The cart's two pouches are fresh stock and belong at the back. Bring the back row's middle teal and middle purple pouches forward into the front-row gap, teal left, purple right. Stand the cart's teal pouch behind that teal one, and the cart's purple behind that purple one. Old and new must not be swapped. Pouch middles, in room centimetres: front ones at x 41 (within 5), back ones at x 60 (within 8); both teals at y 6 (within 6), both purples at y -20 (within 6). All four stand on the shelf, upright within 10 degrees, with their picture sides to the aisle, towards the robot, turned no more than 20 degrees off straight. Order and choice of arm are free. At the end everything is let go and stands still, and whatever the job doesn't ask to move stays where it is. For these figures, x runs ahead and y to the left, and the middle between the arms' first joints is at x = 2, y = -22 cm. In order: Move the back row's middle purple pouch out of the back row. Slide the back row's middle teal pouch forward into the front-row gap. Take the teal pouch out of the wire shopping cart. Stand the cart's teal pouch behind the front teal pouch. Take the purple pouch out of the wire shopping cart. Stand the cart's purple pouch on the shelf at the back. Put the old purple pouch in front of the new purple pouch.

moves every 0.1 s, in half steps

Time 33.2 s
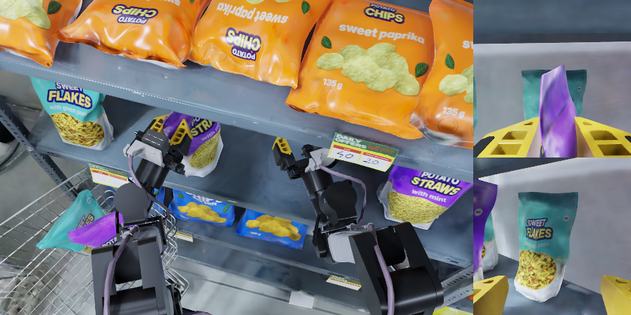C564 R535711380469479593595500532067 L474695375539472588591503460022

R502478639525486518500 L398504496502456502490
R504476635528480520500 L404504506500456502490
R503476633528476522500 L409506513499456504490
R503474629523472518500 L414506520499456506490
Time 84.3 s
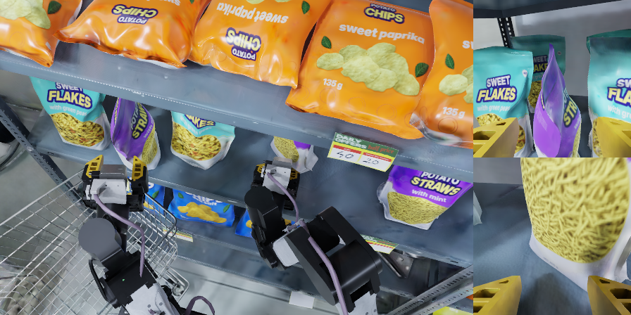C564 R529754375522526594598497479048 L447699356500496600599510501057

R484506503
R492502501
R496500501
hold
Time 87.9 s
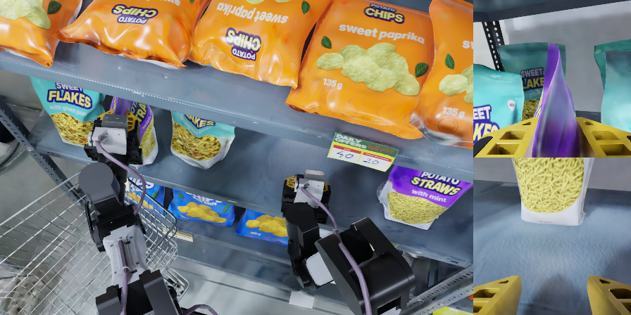C564 R545750362516527595599496485048 L446697380504495600599511497024

R522444375509496503500 L497492496
R535444381505496503500 L497492496
R560444393501496504500 L499494496
R573444401497492505500 L500496498
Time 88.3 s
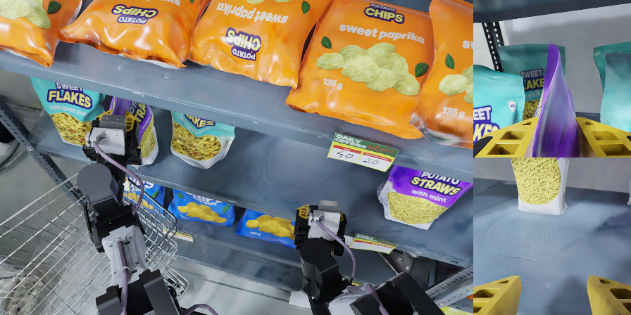C564 R551742343514528595599495487048 L446697379505494600599510496024

R585444411495488507507 L500496498
R588444419493484509507 L500496498
R572446430495478509508
R551450441499472508505
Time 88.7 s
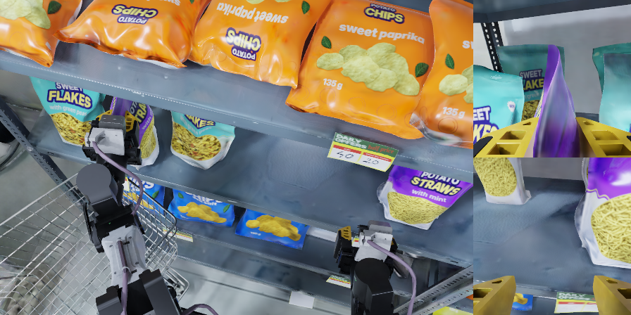C564 R571735327517538591598497483057 L446696379505494600599509495024

R520460462501468506500
R497456482507468503500
R479460497510470500500
R476472502508476499500
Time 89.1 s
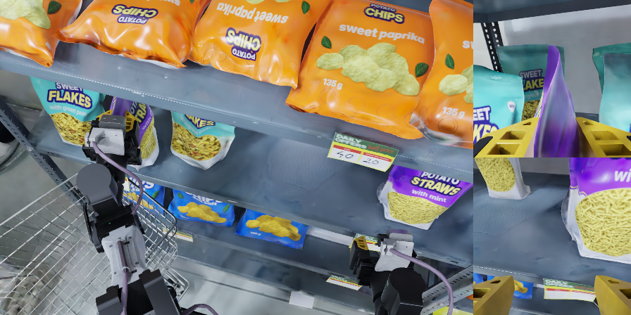C564 R575732323509540591600500490058 L446696379505494600599509495024

R480480503508482499500
R486482502508488499500
R492482501508492499500
R494482503508494499500
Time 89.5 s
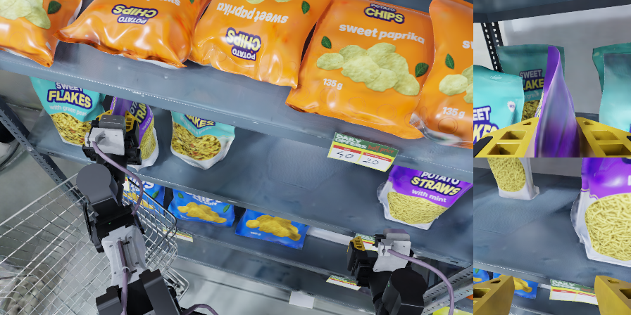C564 R573732323505539592600500495058 L446696379505494600599509495023

R496486503506496499500
R498490502
R500490502
R500492502
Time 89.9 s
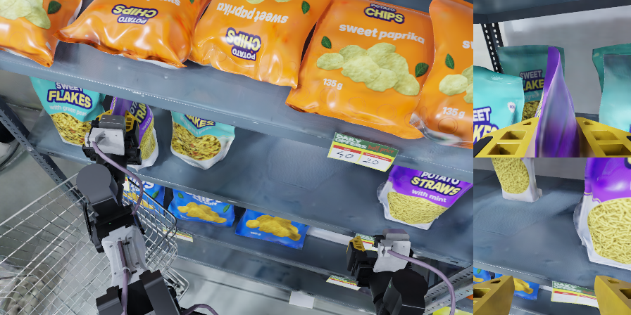C564 R573731323503538593600500496058 L446696379505494600599510495023

R500494502
hold
hold
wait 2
L502500489498498500490
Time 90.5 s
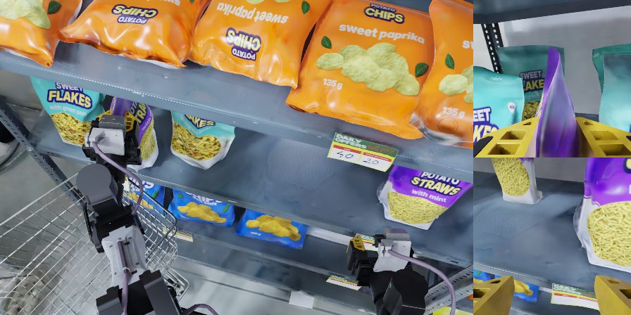C564 R573730324503537593600500496058 L446696379505494600599510495023

L504500477
L510502450497494496490
L512512427493492495490
L520528410489496494490
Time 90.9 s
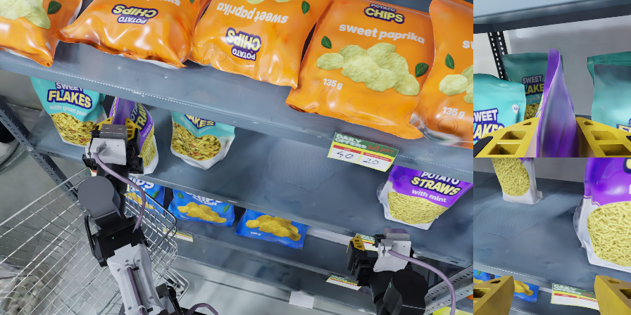C564 R573730324503537593600500496058 L448691370503493600599510498023

L521532407489502494490
L534530407489518496490
L550526407489536496490
L571528415489554494490
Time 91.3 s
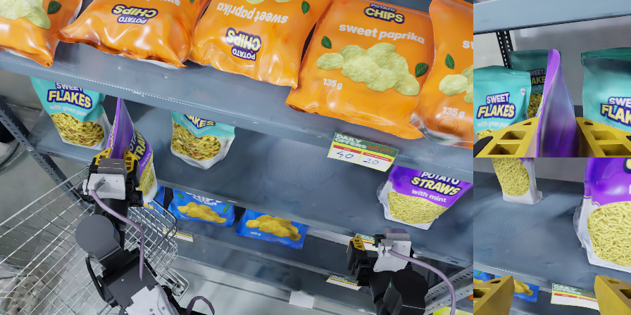C564 R573730324503537593600500496058 L450689353504493600599512497023

L591534426489570492490
L610542444486580488490
L617550457483584484490
L617554471482580479490
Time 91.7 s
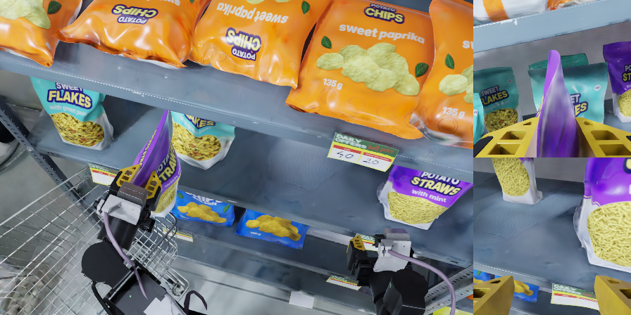C564 R573730324503537593600500496058 L467686343539491592591522464023

L606556481477574473490
L598556492475568470490
L587556502472562468490
L581552511472554468490
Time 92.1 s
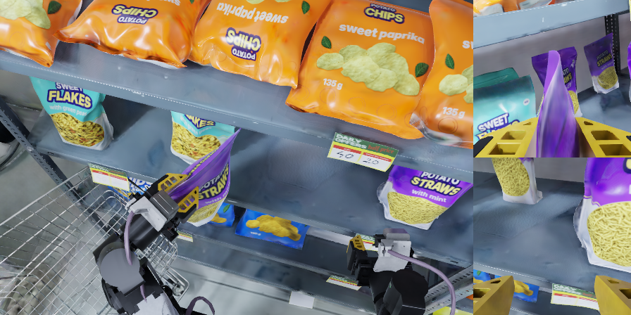C564 R573730324503537593600500496058 L487689338574492566566521428023

L578548516475548472490
L575542524478542475490
L572540531480538477490
L570540541478532479490
